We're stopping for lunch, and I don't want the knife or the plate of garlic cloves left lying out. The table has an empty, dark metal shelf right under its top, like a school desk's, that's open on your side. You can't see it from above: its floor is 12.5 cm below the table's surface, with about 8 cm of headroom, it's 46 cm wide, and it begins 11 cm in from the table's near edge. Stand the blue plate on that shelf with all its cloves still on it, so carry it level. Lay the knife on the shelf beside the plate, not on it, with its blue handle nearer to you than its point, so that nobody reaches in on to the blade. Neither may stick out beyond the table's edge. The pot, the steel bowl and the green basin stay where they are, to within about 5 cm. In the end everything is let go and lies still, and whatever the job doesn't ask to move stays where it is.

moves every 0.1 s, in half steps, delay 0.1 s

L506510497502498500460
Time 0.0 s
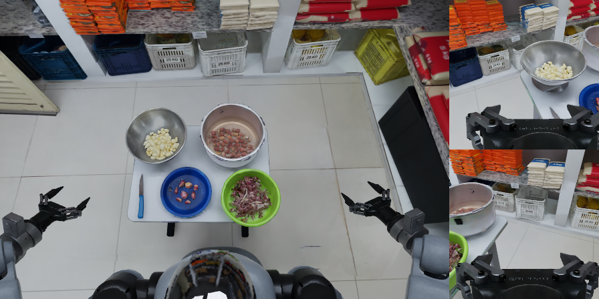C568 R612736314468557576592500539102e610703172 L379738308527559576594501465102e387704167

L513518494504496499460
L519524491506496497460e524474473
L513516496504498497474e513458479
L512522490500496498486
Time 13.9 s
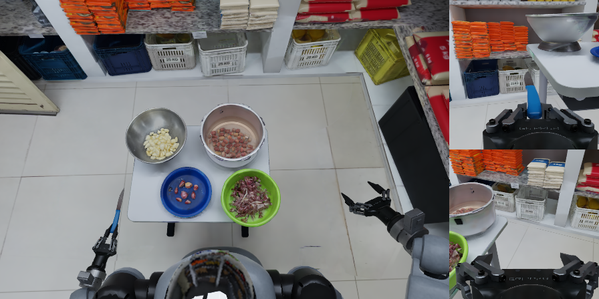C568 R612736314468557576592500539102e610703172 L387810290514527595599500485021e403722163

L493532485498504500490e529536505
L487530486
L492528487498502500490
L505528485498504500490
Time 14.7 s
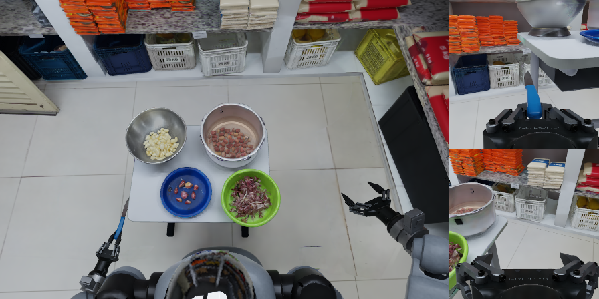C568 R612736314468557576592500539102e610703172 L388821285520529594598500479021e410732165

L510530486498504498490
L510528486e520524509
L517520491e529524505
L519514495500500500490
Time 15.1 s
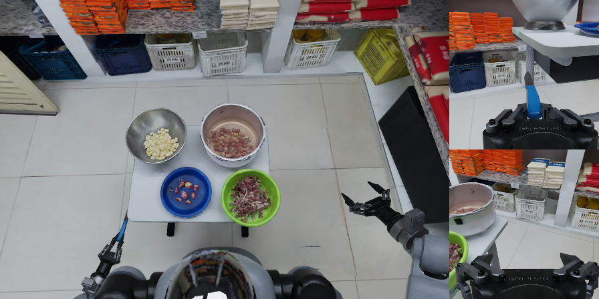C568 R612736314468557576592500539102e610703172 L391826282523530593597500477021e412735166

L526512495
L528512497
L530512497
L528508499500502500490
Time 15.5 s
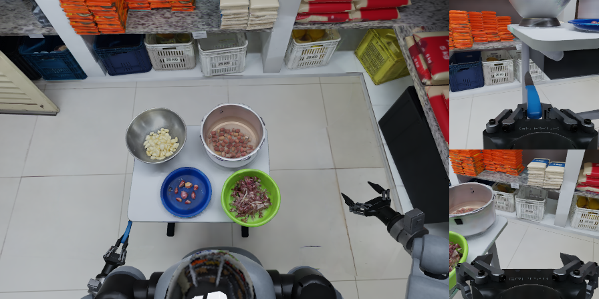C568 R612736314468557576592500539102e610703172 L395828281523530593597500476021e416736166

L530508499
L528510497e522510500
L531508501e524508498
L529502505
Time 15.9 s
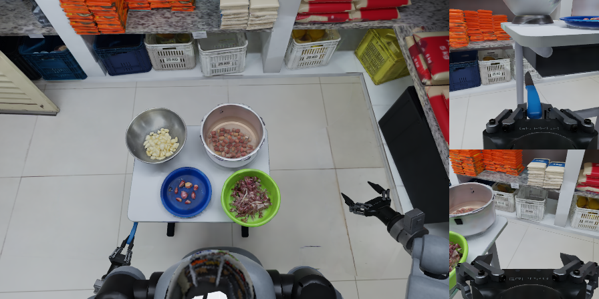C568 R612736314468557576592500539102e610703172 L401830280524530592597500475021e419737165

L530500507
L533502504
L531502503
L531502503502500498490
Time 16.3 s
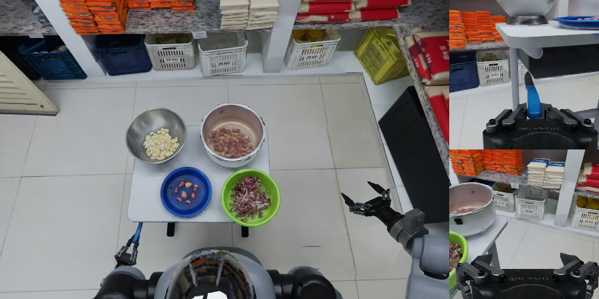C568 R612736314468557576592500539102e610703172 L407830282524530592597500475021e423737164

L531502503e497494496
L531504503e493492495
L530504507
L527504515500498500490
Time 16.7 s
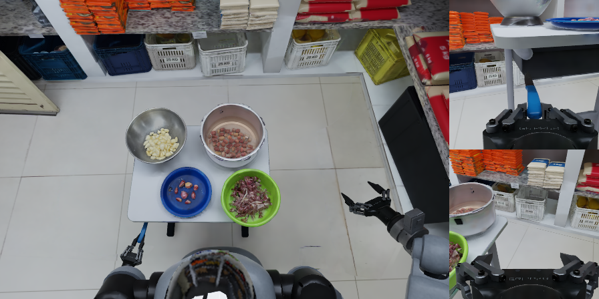C568 R612736314468557576592500539102e610703172 L412830282524529593597500475021e423737164

L526502520
L526500522e489500504
L524500522e480498504
L528502519502500500490
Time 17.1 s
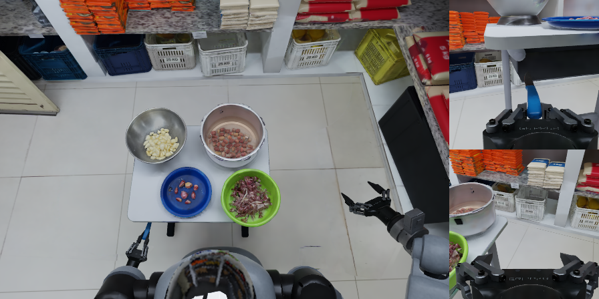C568 R612736314468557576592500539102e610703172 L417831286523529593597500476021e424738164

L527504517
L522502520502496498490e491504506
L516502523e481502507
L517502525
